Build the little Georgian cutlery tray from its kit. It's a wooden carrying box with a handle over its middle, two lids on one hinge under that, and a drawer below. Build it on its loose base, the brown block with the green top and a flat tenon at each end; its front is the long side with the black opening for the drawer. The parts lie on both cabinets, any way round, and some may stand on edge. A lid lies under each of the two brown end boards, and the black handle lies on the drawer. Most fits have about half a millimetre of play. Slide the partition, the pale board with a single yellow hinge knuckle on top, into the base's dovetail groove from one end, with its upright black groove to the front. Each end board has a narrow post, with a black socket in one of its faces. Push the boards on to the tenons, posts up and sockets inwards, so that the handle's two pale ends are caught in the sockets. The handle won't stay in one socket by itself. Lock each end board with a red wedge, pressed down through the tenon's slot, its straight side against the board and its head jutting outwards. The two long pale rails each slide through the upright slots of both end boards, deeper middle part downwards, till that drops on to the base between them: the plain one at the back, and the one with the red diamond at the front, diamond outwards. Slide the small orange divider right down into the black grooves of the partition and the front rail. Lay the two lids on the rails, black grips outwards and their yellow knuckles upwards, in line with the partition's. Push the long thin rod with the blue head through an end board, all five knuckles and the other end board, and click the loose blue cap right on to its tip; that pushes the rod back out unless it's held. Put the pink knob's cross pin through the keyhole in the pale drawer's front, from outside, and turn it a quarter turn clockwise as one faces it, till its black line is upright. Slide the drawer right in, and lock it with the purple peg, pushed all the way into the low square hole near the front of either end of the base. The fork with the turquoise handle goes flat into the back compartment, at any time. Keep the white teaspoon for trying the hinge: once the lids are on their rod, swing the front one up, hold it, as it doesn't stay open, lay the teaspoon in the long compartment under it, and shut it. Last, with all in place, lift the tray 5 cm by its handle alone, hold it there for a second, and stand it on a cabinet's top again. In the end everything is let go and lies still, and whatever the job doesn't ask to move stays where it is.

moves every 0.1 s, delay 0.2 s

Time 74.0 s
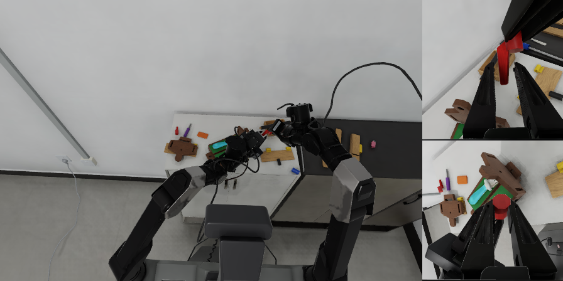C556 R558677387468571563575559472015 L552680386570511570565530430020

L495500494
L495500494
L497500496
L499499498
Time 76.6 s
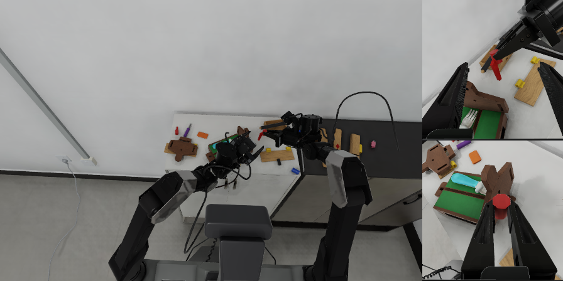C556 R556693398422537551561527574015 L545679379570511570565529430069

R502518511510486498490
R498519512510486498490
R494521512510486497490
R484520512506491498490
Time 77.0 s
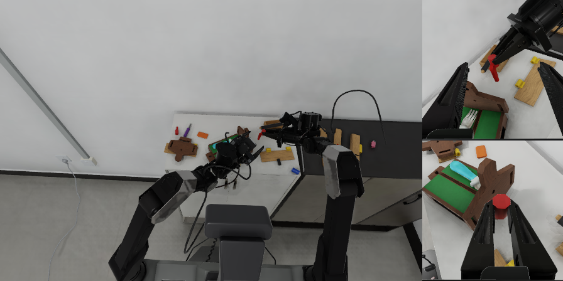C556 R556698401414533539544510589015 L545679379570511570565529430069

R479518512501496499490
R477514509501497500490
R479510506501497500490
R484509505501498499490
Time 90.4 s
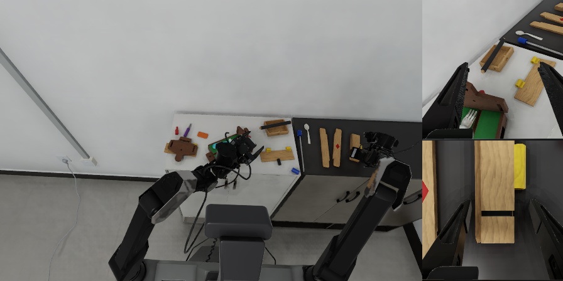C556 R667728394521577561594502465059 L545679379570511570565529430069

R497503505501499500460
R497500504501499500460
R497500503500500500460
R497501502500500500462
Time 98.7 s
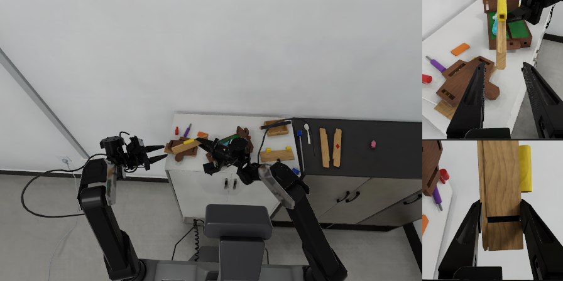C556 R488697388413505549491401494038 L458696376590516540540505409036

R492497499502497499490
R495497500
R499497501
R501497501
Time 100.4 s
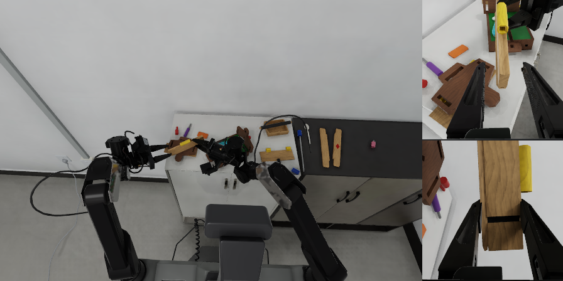C556 R484698387411507545489401492038 L462697378590515540540503408036

L507502503
L506501503
L506501504
L507501504
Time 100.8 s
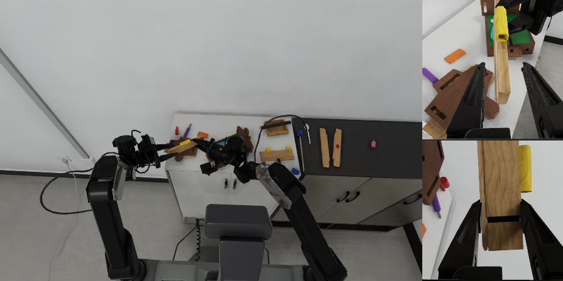C556 R484698387411507545489401492038 L467698380591515540540503408036

L507501504
L507500505
L506500504
L503499503501501500463
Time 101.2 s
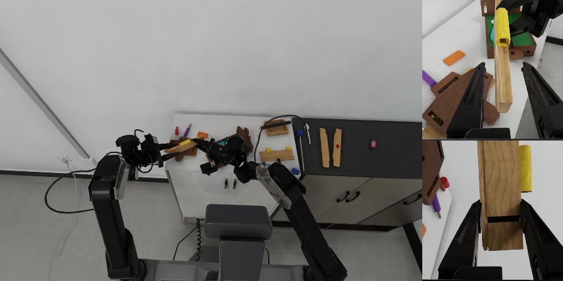C556 R484698387411507545489401492038 L470699381590516540540503408036

L501499502501500500463
L500499501501500500478
L500500501500500500491
L500500501500500500491
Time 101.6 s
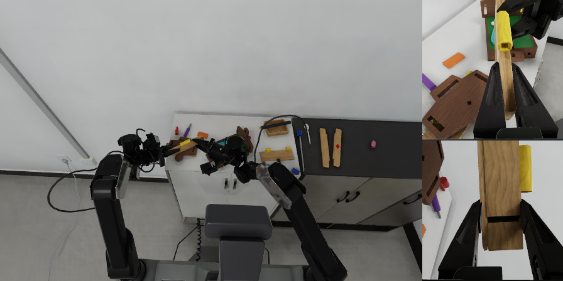C556 R484698387411506545489401492038 L471699382591515539539503408010

L500500501500500500491
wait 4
R500500500500500500514
R500500500500500500512
R500500500500500500511
hold
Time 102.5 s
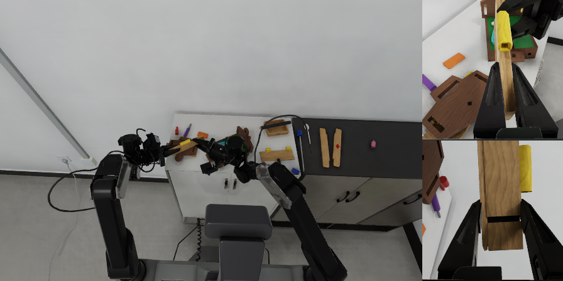C556 R484698388411506545489401492043 L471699382591515539539503408010

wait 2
R504501498
R508500497
R509500496
R508500497
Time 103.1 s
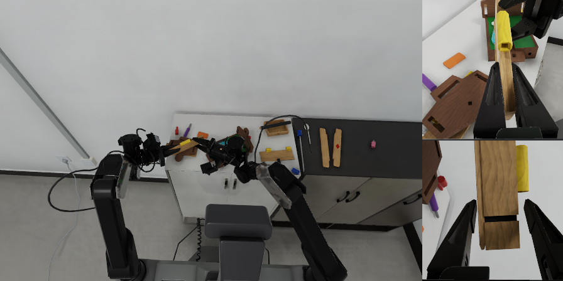C556 R485697387411506545489401491049 L471699382591515539539503408010

R509499498
R510499498
R510499498
R507500500
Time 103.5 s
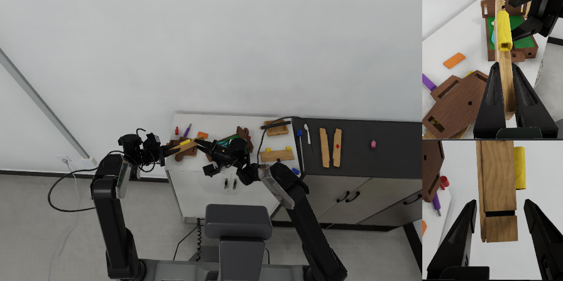C556 R487697385411506545489401491049 L471699382591515539539503408010

R504500501
R502500501
R502501501
R502501501
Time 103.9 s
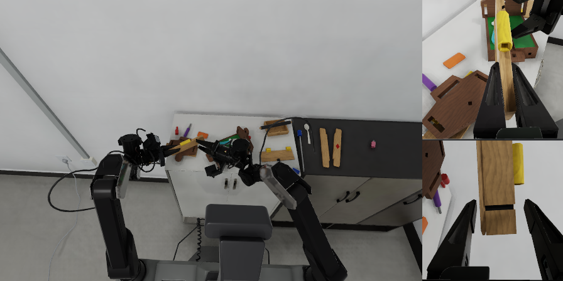C556 R488697385411505545490401491049 L471699382591515539539503408010

R502501501
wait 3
R511494496498501501500
R522489491497501502500
R524490495492504506500
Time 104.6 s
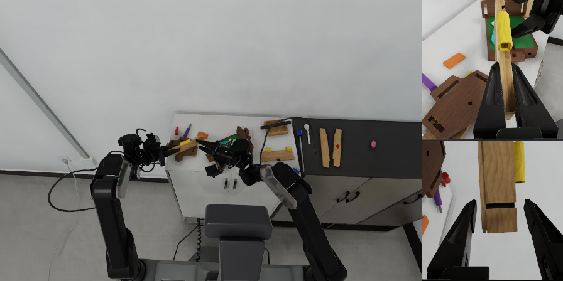C556 R489697384411506545489401492049 L471699382591515539539503408010

R521494501487506509500
R516504503484507509460
R514510504483507509460
R512510504484507509464
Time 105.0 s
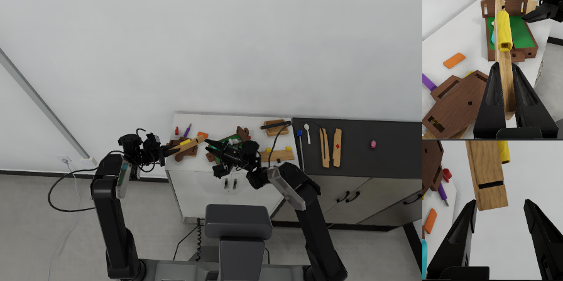C556 R497694383413504549499400506043 L471699382591515539539503408010

R512509505484507509483
R512509504484506509500
R513509504484507509500
R513510505484507509500
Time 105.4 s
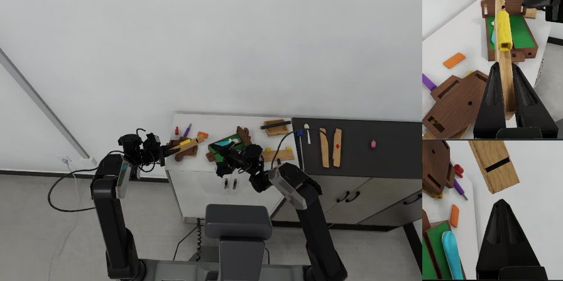C556 R502697384417504555515405529000 L471699382591515539539503408010

R512510504483506509500
R513509505483507509500
R513509505484507508500
R512509504484506508500
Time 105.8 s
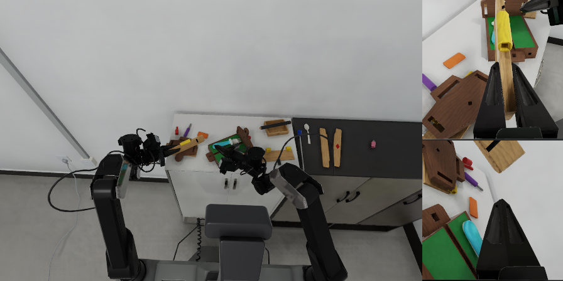C556 R507701386421507561531418549000 L471699382591515539539503408010

R513509504483507509500
R513509505483507509500
R513509504484507509500
R513509505484507509500
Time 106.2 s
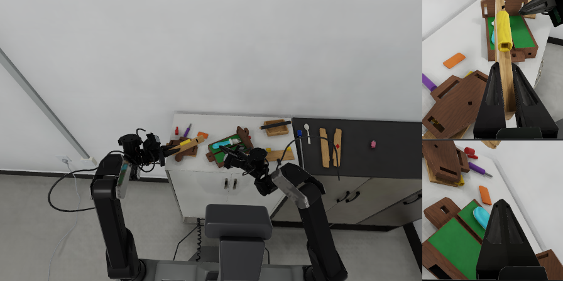C556 R511705387426511566546437562000 L471699382591515539539503408010

R513509504484507508500
R513509504483507508500
R513508504483507509500
R512507504485506508500 L505512492497499504491
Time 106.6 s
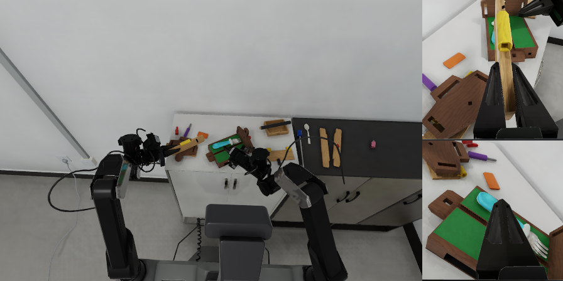C556 R516708388430517569559460570000 L471699382591515539539503408010

R512507504487506507500 L509525485495498507491
R509505503490504506500 L511525482494498506491
R508507503489504506500 L511525482494498507491
R509508503488504506500 L511525482494498508491
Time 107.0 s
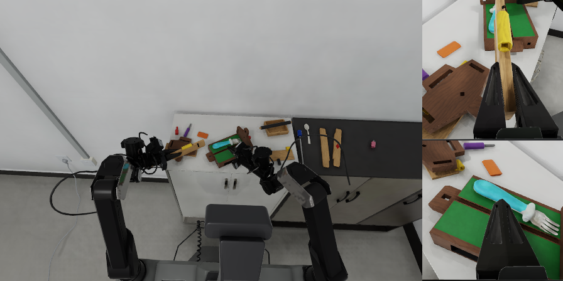C556 R520711390433522571568482571000 L472705379588522541542502409010

R508508502490504505500 L511523482494499507491
R505511502494503503500 L512515492497500503491
R502516501497501501500 L512507501
R501518500 L511503506
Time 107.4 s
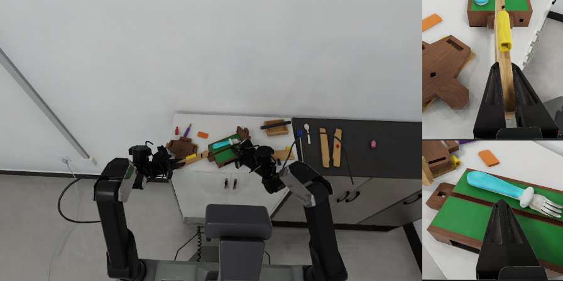C556 R523713390434526571573498569000 L476714373585533542544500410010

R502520500497501500500 L509503506
R501513500 L506500504
R501510499 L503500502
R501509499 L501499501
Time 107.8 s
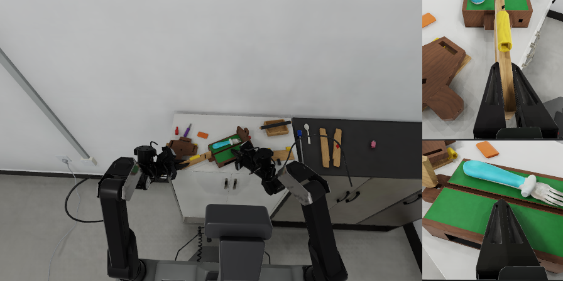C556 R524718391435527571574500568000 L479716374585534541544499410010

R501511499 L501499501
R501512499 L501499501
R502512499
R502510499
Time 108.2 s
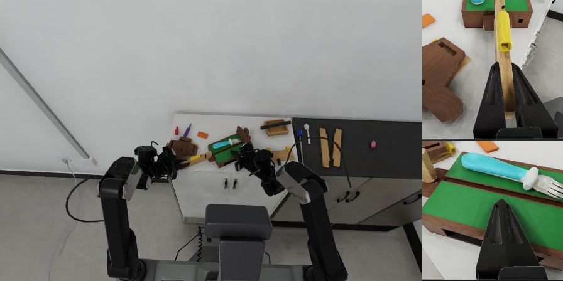C556 R524720390435527571574500568000 L480716374585534541544499410010

R502509499
R501509499
R501510499
R501509499
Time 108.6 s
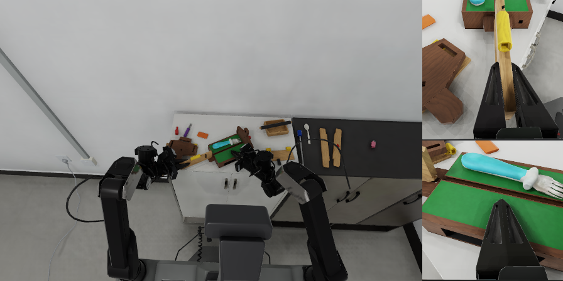C556 R524720390434525571574500568000 L480716374585534541544499410010

R501509498
R501509498
R501508498
R501508499
R501508499 L503500502
R501508498 L505500503
R501508499 L506500502
R501508499 L504500501
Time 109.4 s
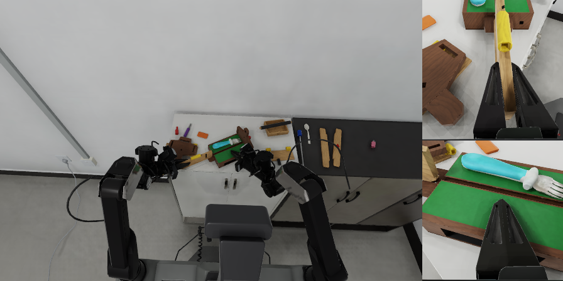C556 R524720390434525571574500568000 L480716375585534541544499410010

R501508498 L503500501
R501508499 L502500502
R501508499 L502500502
R501508499 L503500502
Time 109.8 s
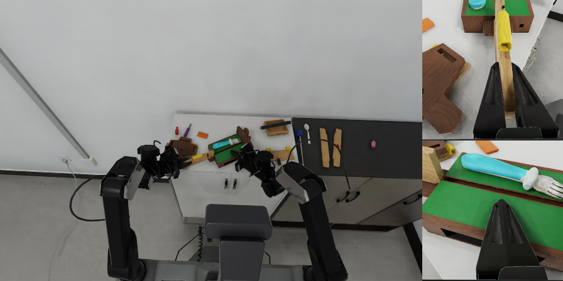C556 R524720390434525571574500568000 L482716376585534541544500410010

R501508499 L505500502
R501508498 L506500502
R501508498 L507500503
R501508499 L506500503
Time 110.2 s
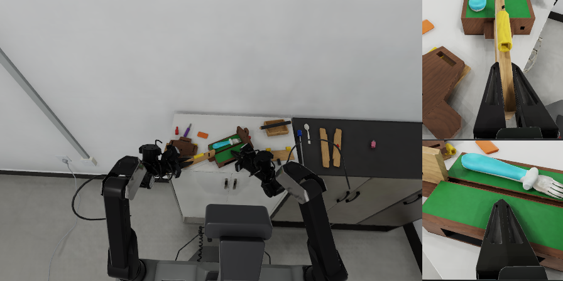C556 R524720390434525571574500568000 L483716376585534541544499410010

R501508498 L506500503501500500508
R501508498 L505500503
R501508499 L506500503
R501508499 L506500503
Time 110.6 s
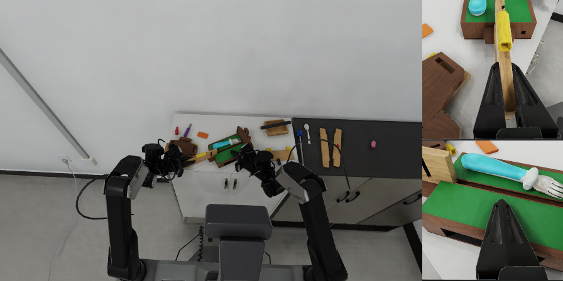C556 R524720390434525571574500568000 L486716378585534542544500410010

R501508498 L506500503
R501508498 L506500502
R501508499 L506500502
R501508499 L506500502499500500500
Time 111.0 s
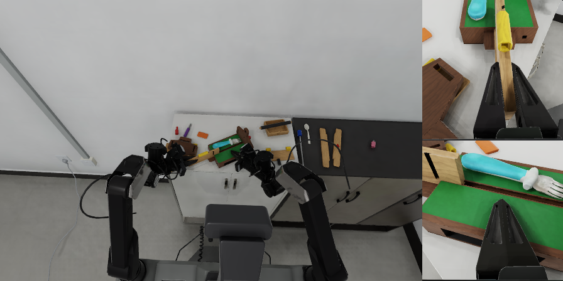C556 R524720390434525571574500568000 L488716379584533542544500410010

R501508499 L506500503
R501508499 L506500503
R501508498 L506500503
R501508498 L505500503
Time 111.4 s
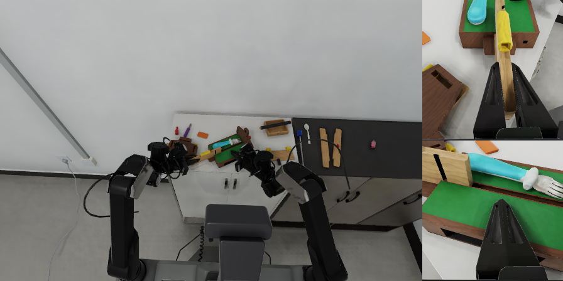C556 R524720390434525571574500568000 L490716380584534542545500410010

R501508499 L505500503
R501508499 L506500503
R501508499 L506501503
R501508499 L506501502
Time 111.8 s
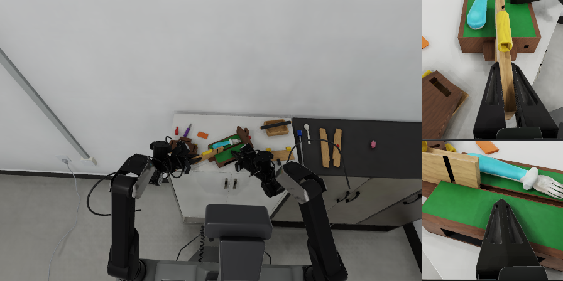C556 R524720390434525571574500568000 L492716381584534542544499410010

R501508498 L505500502
R501508498 L506500503
R501508499 L506500503
R501508499 L506501503
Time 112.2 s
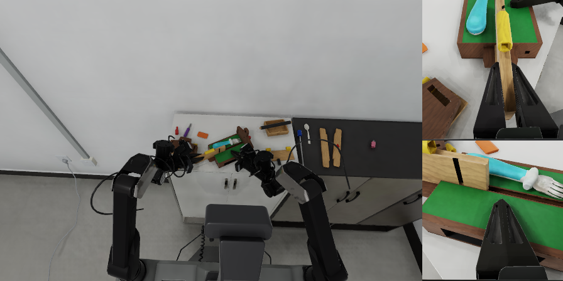C556 R524720390434525571574500568000 L495716382584534542544499410010

R501508498 L506501503
R501508498 L506500503
R501508499 L507500503
R501508498 L507500503
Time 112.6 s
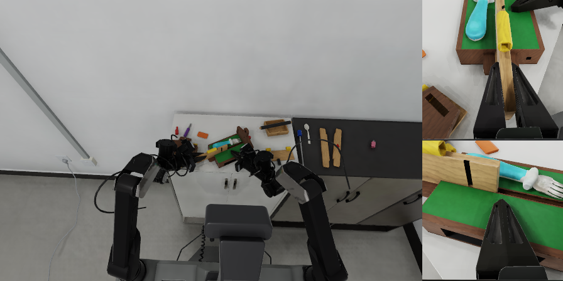C556 R524720390434525571574500568000 L497716383585533542544500410010

R501508498 L507501503
R501508499 L507500503
R501508499 L507500503
R501508498 L507500503
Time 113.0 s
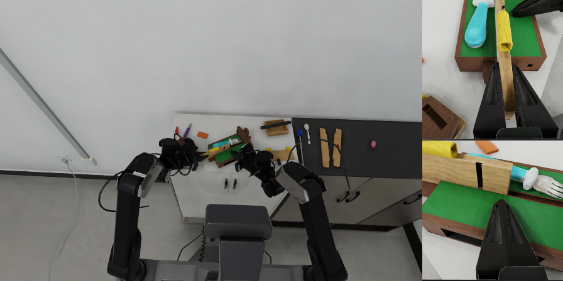C556 R524720390434525571574500568000 L500716384584533542544500410010

R501508498 L507500503
R501508499 L505500503
R501508499 L505500503
R501508498 L506501503
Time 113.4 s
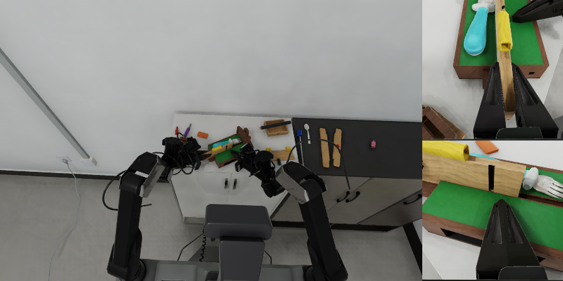C556 R524720390434525571574500568000 L502716386584533542544500410010

R501508498 L507500503
R501508498 L507501503
R501508499 L507500503
R501508499 L507500504
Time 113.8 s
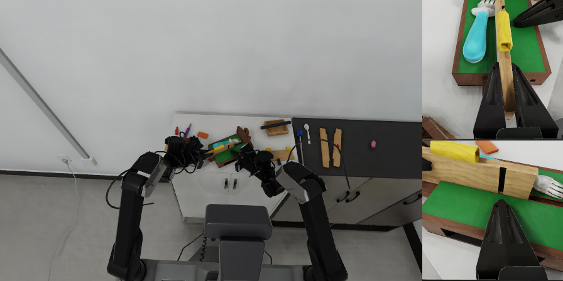C556 R524720390434525571574500568000 L505716387584533542544500410010

R501508499 L507500503
R501508498 L507500503
R501508498 L507500503
R501508499 L505500503
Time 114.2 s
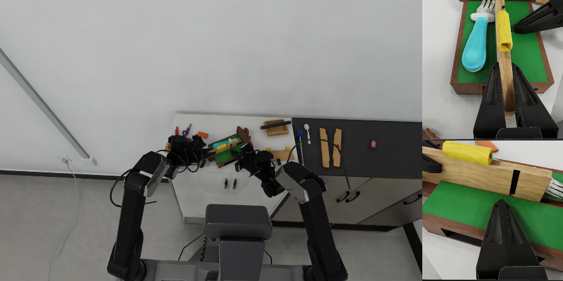C556 R524720390434525571574500568000 L507716388584533542544499410010

R501508498 L506500503
R501508498 L506501503
R501508498 L507500503
R501508499 L507500503
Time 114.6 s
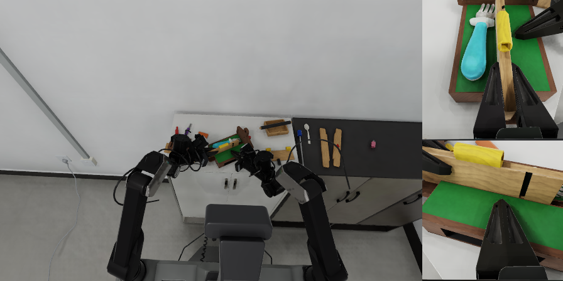C556 R524720390434525571574500568000 L510716389585534542544499410010

R501508498 L507500503
R501508498 L507500503
R501508499 L507500503
R501508499 L507500503
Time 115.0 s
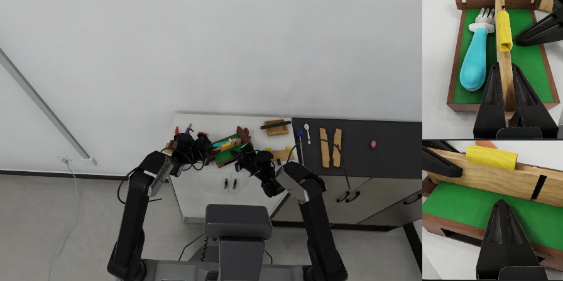C556 R524720390434525571574500568000 L512716391584534542544499410010

R501508498 L507500503
R501508498 L506500503
R501508499 L503500501
R501508498
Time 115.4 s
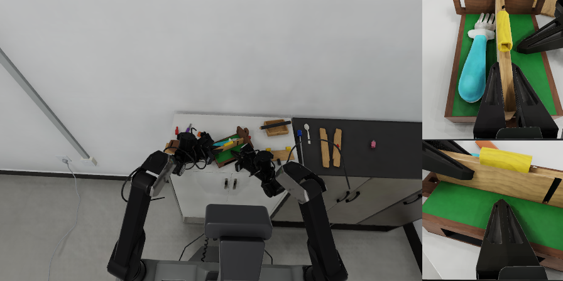C556 R524720390434525571574500568000 L515716392584533542544499410010

R501508498
R501508499
R501508499
R501508498
R501508498
R501508499
R500495499500500500500
R500483499502499501500
R509480491501500501500
R517477484502501502500
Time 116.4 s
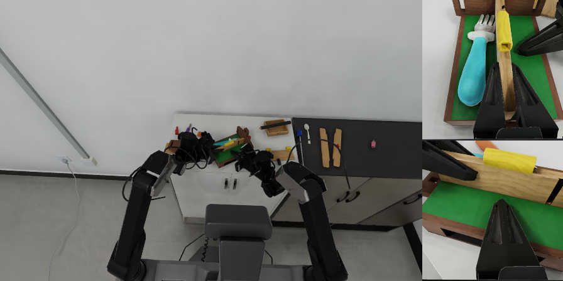C556 R524720390434525571574500568000 L515716392585533542544499410010

R518465492500504506500
R514453504499508510500
R511444511501509511500
R509441514501509512539
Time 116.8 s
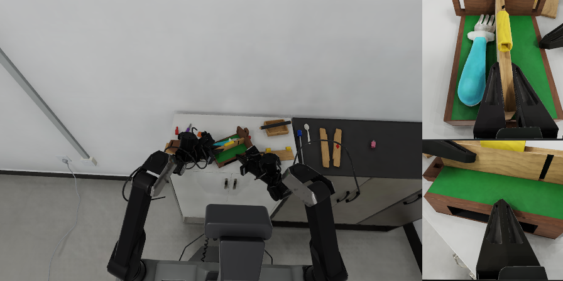C556 R530719385437531571576507565000 L515716392584534542544499410010

R510442515500511513539
R508451513502508511528
R508456512501508511509
R511461515498511513500
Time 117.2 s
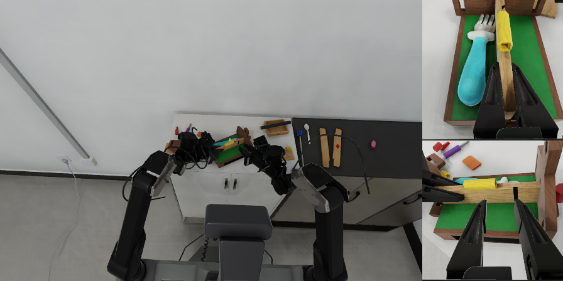C556 R534705389443528577582522552034 L515716392584534542544499410010

R513463517497513515500 L500500500500500500514
R513465517498513515500 L500500500500500500514
R512471515498512514500 L488492495500499500509
R511475514498511513500 L476484490
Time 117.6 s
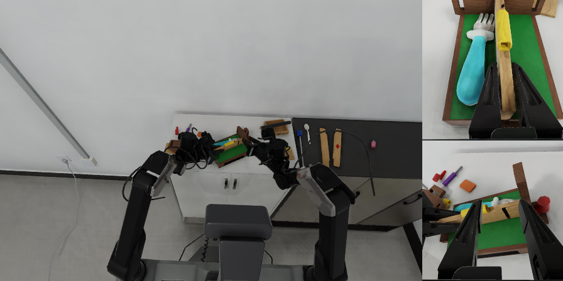C556 R539698394452527583584540536038 L515716392584534541544499410018

R508478511500508509500 L476482491501498500500
R509479512499509510500 L471490496499491502500
R511480515497511513500 L468499495496485505500
R513480517497512514500 L464504494494482505527
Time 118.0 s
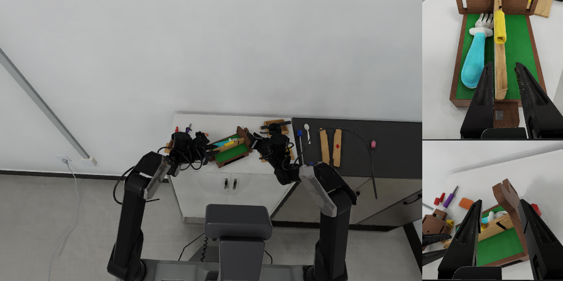C556 R543696399461529587582554519038 L509712389583535543547499412023

R513481517497513514500 L465502493495482505527
R513485516496513514500 L466503493495483505515
R513486517496512514500 L467503493495483505500
R513487517496512513500 L466504494494482505500
